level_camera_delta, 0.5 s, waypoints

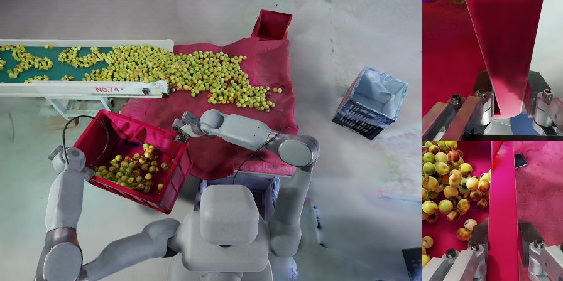R -191 942 571, -65 74 20, 29 -1 96, 24. L -645 936 397, -51 82 25, -45 -1 -90, 23. Camera 1624, 0 86 51, 100 0 0

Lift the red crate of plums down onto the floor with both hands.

R447502398500499501476 L447497403501500501477
